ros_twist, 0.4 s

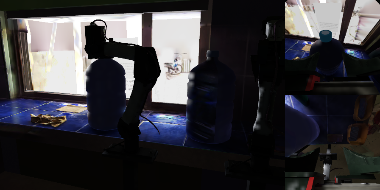R 275 -294 327, 49 -1 -87, 0 -100 1, 87. L 244 493 421, 99 17 -1, 17 -99 3, 86. Camera -852 -73 475, 93 30 -22, 31 -95 0

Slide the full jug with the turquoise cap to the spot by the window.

right_twist: {linear: {x: 0.000, y: 0.000, z: 0.000}, angular: {x: 0.00, y: 0.00, z: 0.00}}
right_gripper: {position: 0.087}
left_twist: {linear: {x: 0.016, y: 0.028, z: -0.002}, angular: {x: -0.01, y: 0.00, z: 0.04}}
left_gripper: {position: 0.087}
